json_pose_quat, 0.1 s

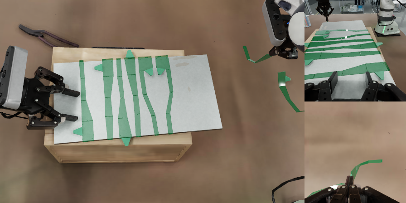R 475 -440 165, 4 2 -100, 99 10 4, 2. L 268 111 229, -2 -86 -50, -100 2 0, 57. Camera 0 1 917, 38 -10 -92, -2 -100 10
{"right": {"position": [0.475, -0.440, 0.165], "rotation": [0.009, 0.672, 0.740, 0.020], "gripper": 0.002}, "left": {"position": [0.268, 0.111, 0.229], "rotation": [0.356, 0.607, -0.619, 0.349], "gripper": 0.057}}

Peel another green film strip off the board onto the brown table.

{"right": {"position": [0.506, -0.452, 0.126], "rotation": [0.002, 0.666, 0.746, -0.001], "gripper": 0.000}, "left": {"position": [0.266, 0.118, 0.217], "rotation": [0.344, 0.612, -0.626, 0.340], "gripper": 0.056}}
